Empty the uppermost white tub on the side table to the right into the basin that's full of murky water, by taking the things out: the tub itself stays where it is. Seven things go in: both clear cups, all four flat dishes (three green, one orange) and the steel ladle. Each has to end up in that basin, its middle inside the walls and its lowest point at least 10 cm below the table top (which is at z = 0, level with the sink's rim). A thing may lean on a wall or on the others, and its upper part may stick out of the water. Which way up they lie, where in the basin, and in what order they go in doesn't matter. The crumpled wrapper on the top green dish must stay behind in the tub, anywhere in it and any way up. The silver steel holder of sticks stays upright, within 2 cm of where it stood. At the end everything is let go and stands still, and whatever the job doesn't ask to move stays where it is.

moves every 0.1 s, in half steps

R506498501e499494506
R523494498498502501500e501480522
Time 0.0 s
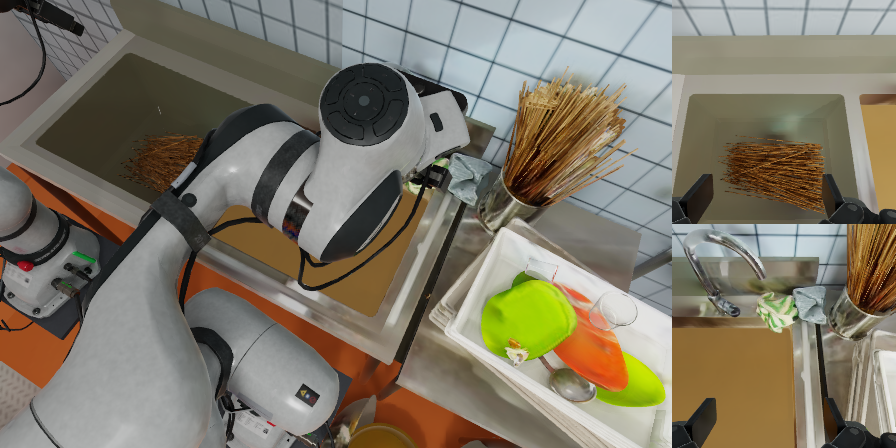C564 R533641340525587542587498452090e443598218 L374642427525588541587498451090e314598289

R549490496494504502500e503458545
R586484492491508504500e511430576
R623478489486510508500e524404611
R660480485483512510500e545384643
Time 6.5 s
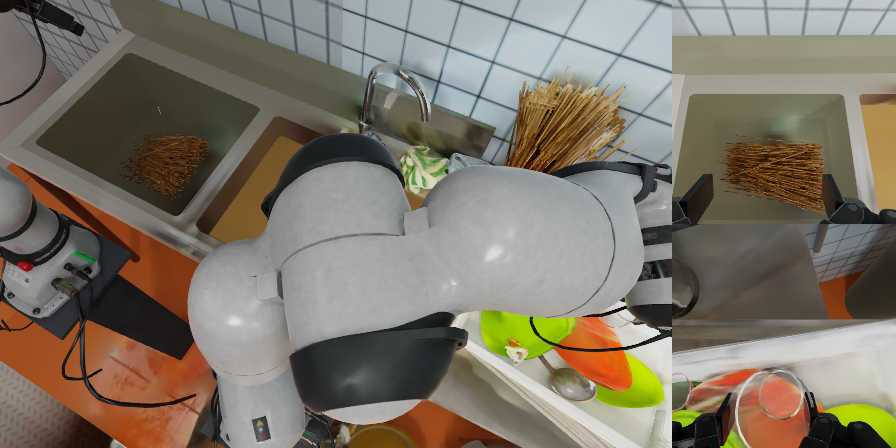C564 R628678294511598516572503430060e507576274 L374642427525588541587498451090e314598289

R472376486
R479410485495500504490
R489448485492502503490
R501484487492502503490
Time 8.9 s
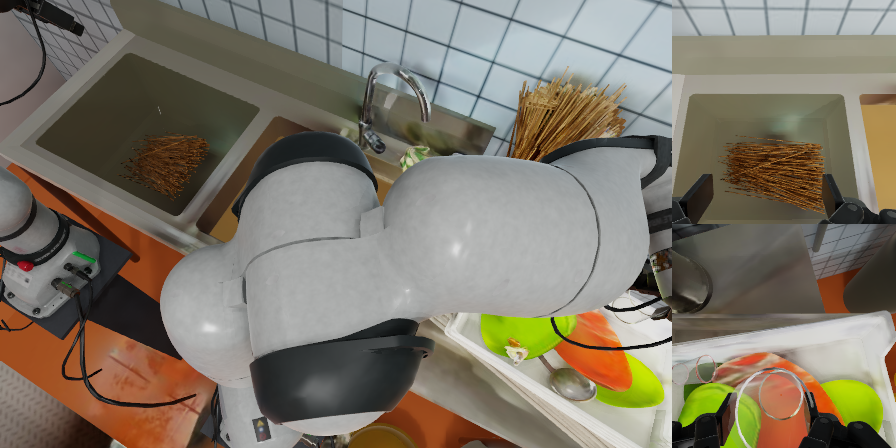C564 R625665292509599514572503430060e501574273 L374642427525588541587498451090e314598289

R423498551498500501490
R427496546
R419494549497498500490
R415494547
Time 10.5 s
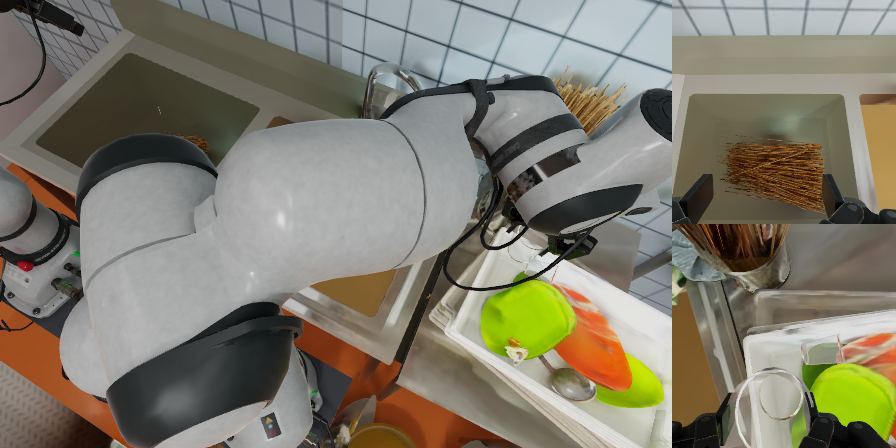C564 R587666320504599509573503432060e476570270 L374642427525588541587498451090e314598289

R425516547498500494490
R438514538498498494490
R437516539498498494490
R434520538
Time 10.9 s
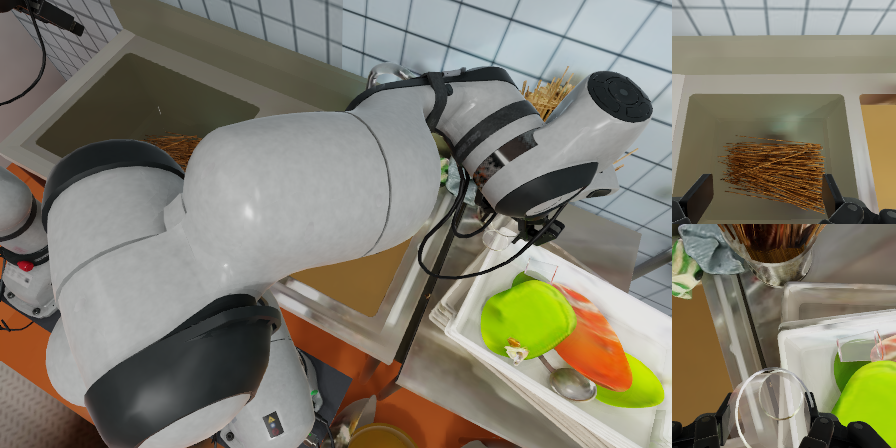C564 R577668327503600507574503433060e472570269 L374642427525588541587498451090e314598289

R426524544
R440520536
R438522538501500494490
R435524540
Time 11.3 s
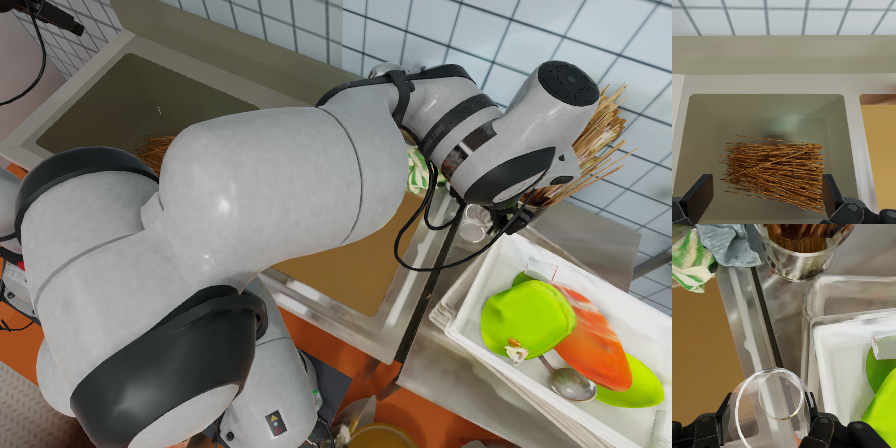C564 R569672333504600505574501433060e469570269 L374642427525588541587498451090e314598289

R425528547502500496490
R439522539
R436526542503500498490
R435530543
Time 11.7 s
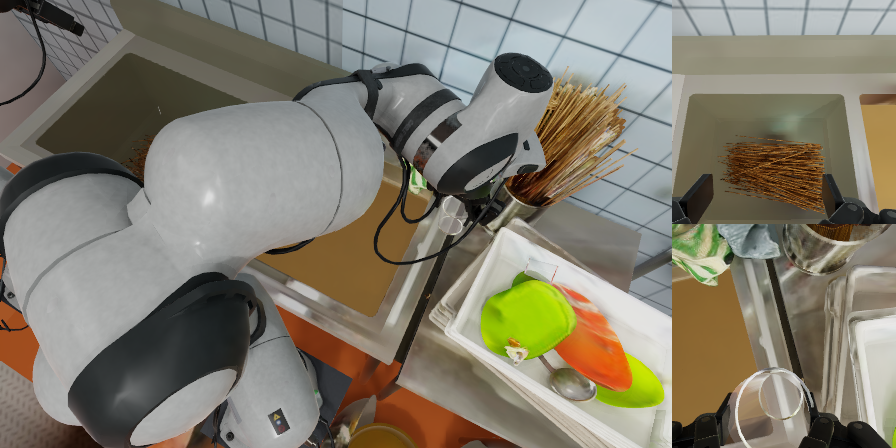C564 R560676339503600503575499434060e467570269 L374642427525588541587498451090e314598289

R427536549504500499490
R439530539
R438532540
R437536543506502498490
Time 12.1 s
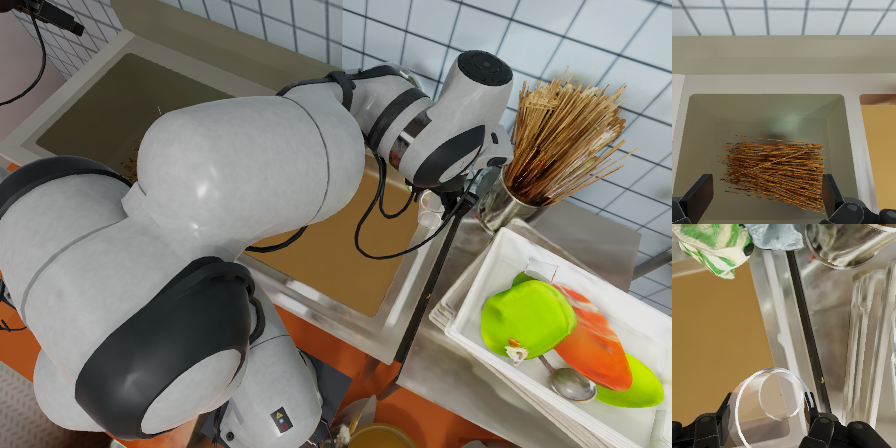C564 R551681345503600501576499435060e466570269 L374642427525588541587498451090e314598289

R429544549
R442536540
R442542542504502499490
R443548544
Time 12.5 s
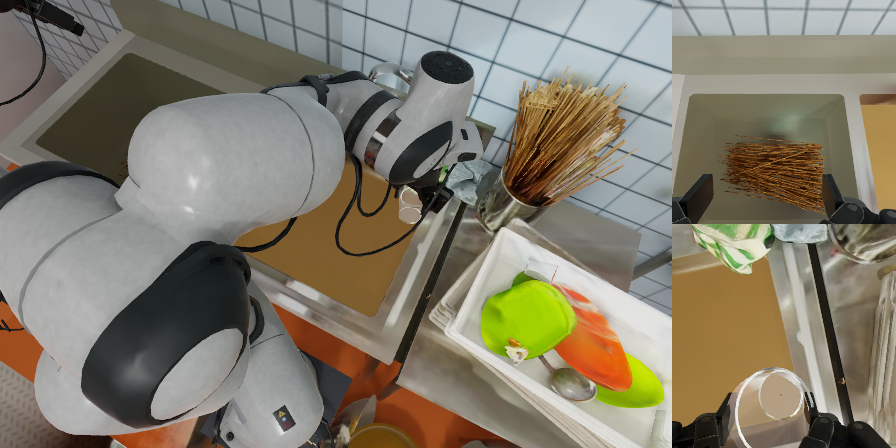C564 R543686350504600501576497435060e465570270 L374642427525588541587498451090e314598289

R436556552504500502490
R447550543
R447556546
R447560549504502505490
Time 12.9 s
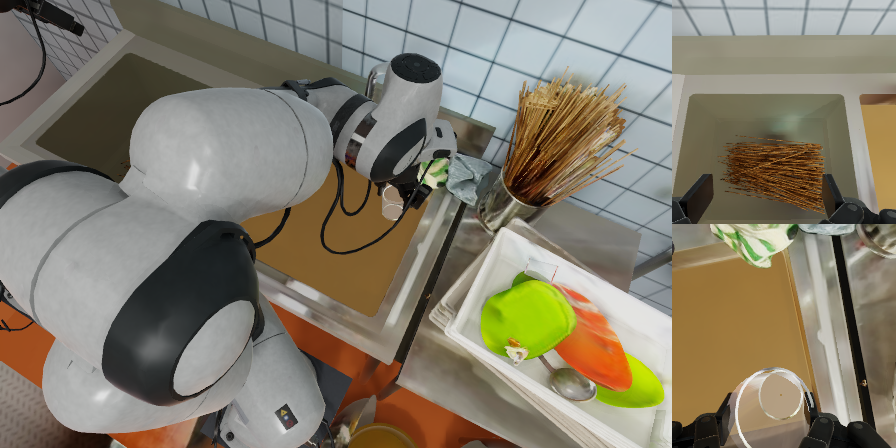C564 R535692355504600500576497436060e466570272 L374642427525588541587498451090e314598289

R438568555504502505490
R449558545504502505490
R447560546504502505490
R444560546
